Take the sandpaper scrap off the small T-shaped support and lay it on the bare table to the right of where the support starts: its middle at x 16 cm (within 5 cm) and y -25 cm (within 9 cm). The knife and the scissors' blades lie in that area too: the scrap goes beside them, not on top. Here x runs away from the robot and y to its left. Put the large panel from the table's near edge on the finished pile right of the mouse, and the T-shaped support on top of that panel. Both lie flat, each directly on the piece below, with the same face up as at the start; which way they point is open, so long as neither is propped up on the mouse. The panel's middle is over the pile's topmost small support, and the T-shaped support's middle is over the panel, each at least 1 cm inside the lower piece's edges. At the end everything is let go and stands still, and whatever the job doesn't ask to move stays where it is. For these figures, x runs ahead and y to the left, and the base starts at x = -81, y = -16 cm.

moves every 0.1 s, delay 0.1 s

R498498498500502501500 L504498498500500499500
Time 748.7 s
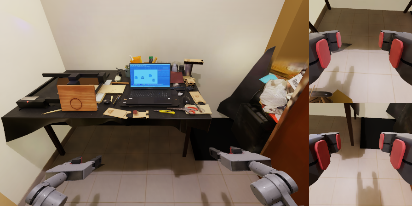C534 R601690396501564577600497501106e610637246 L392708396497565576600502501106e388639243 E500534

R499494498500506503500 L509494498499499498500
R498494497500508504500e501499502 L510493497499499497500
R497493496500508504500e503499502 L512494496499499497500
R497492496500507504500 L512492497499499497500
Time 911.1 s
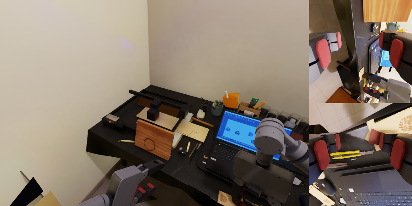C534 R603693319513598485437519575106e630608286 L496676350555557561538418543106e395641234 E500534

R504500497
R503500498
R502500498
R503499498
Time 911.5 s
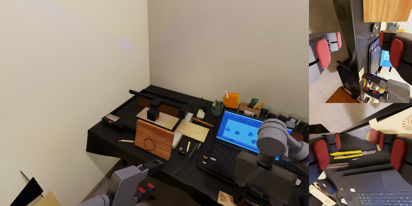C534 R605693318513598486437519575106e631608285 L496676350555557561538418543106e395641234 E500534

R504499498
R504500498
R504500498
R504500497
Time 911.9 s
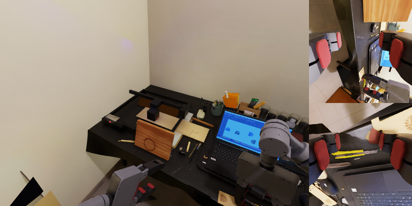C534 R606693317513598486437519575106e632608285 L496676350555557561538418543106e395641234 E500534

R502500498
hold
Re504496501
Re504496501
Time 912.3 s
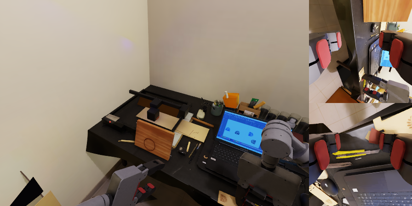C534 R607693316513598485437520575106e633608284 L496676350555557561538418543106e395641234 E500534

hold
hold
hold
R504499498
R508500497500498500500
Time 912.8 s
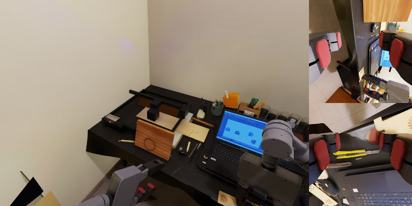C534 R607693316513598485437519575106e634607284 L496676350555557561538418543106e395641234 E500534

R505500498
R505500498
R507500497500499500500
R506500497
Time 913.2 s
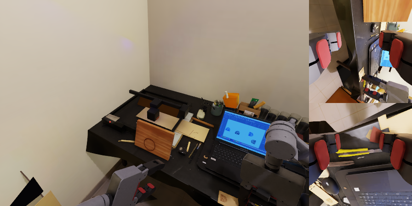C534 R610693315514598486435520574106e636607282 L496676350555557561538418543106e395641234 E500534

R505500498500498500500
R506501497500497500500
R505501498
R504501499500498500500
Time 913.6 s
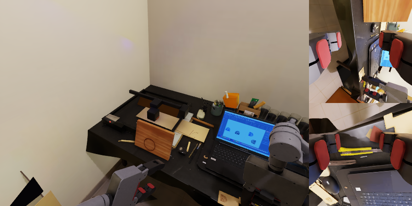C534 R613694314514598486433520572106e638607281 L496676350555557561538418543106e395641234 E500534

R504501498500497500500
R504501498
R503500499
R503500499500499500500
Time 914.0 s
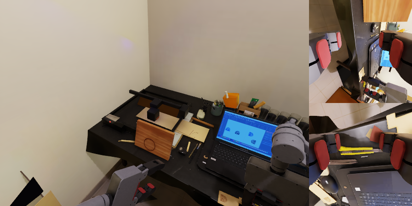C534 R613694314514598486431519570106e639607280 L496676350555557561538418543106e395641234 E500534

R503500498500498500500
R503500498
R504500498500498500500
R504500498
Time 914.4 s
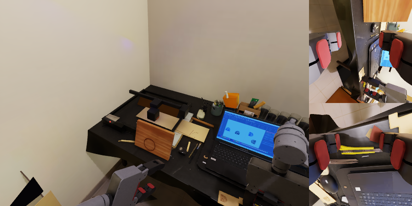C534 R615694313514598487429519568106e640607279 L496676350555557561538418543106e395641234 E500534

R503500498500499500500
R503500498500498500500
R504500498
R504500498
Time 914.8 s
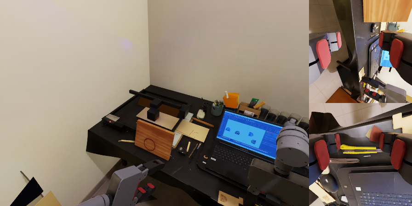C534 R616694312514598487428519567106e641607278 L496676350555557561538418543106e395641234 E500534

R503500498500499500500
hold
hold
hold
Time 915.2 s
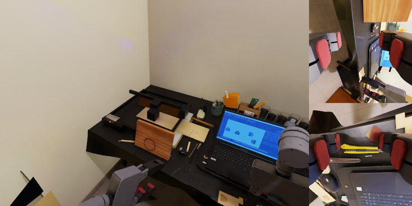C534 R617694312514598487427519566106e642606277 L496676350555557561538418543106e395641234 E500534

hold
R497496504500498500500
R494493508
R496495506500498500500
R496496507499497499500
R496495511498497499500
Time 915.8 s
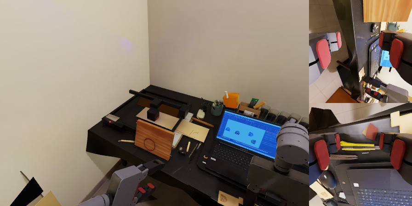C534 R616692315516598487426520564106e640605280 L496676350555557561538418543106e395641234 E500534

R495493513499496499500
R495493512499496499500
R496496509
R497498510500498499500
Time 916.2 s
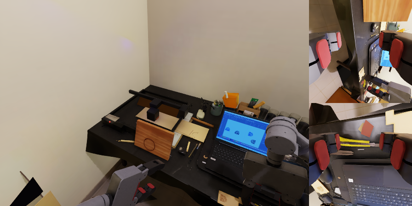C534 R614690320517598487423522560106e636603286 L496676350555557561538418543106e395641234 E500534

R496500512500496499500
R496500514500496500500
R496500514500496500500
R496500512500497500500
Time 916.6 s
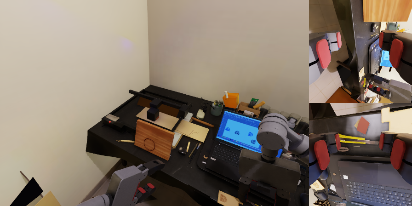C534 R612690324519597487420523555106e633602289 L496676350555557561538418543106e395641234 E500534

R496500512500497500500
R496501512500497500500e489503504
R496501511500497500500e489505503
R497501510500497500500
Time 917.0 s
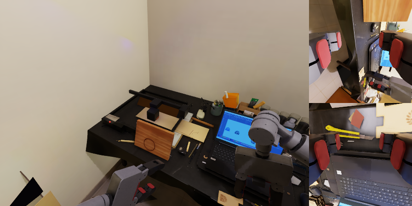C534 R611690329519597488417523551106e629601292 L496676350555557561538418543106e395641234 E500534

R498500507
R498503505
R498505504501499500500
R498506504
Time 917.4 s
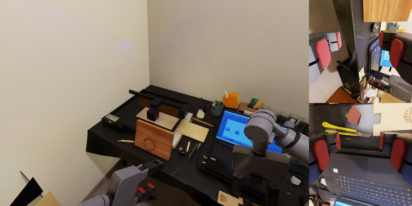C534 R610691332520597488417523550106e627602293 L496676350555557561538418543106e395641234 E500534

R499505502500499500500e494507498
R499504501e494507498
R499504500
R500504501
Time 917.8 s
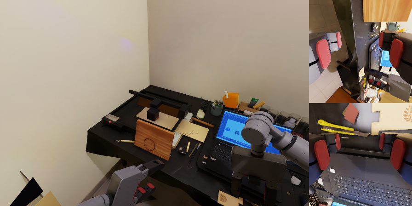C534 R610693332520597489416523549106e625604292 L496676350555557561538418543106e395641234 E500534

R500504500
R499502500
R499501499
R498501497
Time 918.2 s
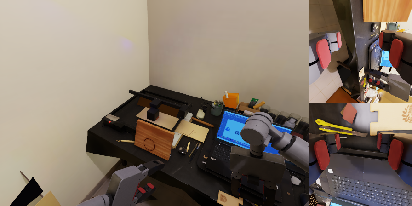C534 R609694333519598489415522548106e625604292 L496676350555557561538418543106e395641234 E500534

R498502496
R499501496e496507497
R499501496e495507497
R499501495
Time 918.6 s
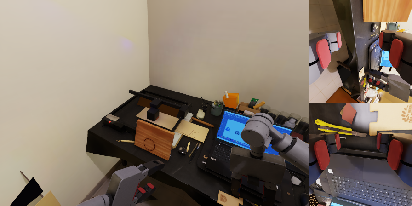C534 R609694333519598490416522549106e625606291 L496676350555557561538418543106e395641234 E500534

R498501496
R498501496
R498501495
R497501494
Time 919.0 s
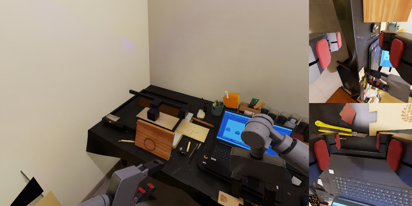C534 R609694332520598491417522552106e624606291 L496676350555557561538418543106e395641234 E500534

R498501495
R499501496
R500500500500500500500 B500500500
R500500500500500500500
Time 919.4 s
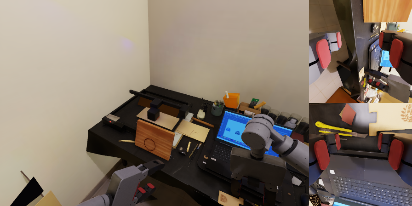C534 R609694332520598491417522552106e624607290 L496676350555557561538418543106e395641234 E500534

R500503499
R502501502
R500500500
R500498499
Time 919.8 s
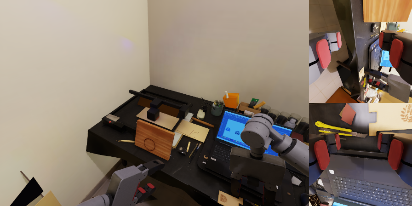C534 R608694332520598491417522551106e624606291 L496676350555557561538418543106e395641234 E500534

R500498499
hold
hold
hold
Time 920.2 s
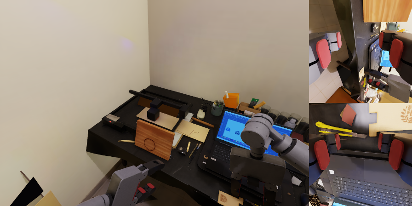C534 R608694332520598490417522551106e624606291 L496676350555557561538418543106e395641234 E500534

R499499499
R498498497
R499499497
R499500498
R498500497
R498500497
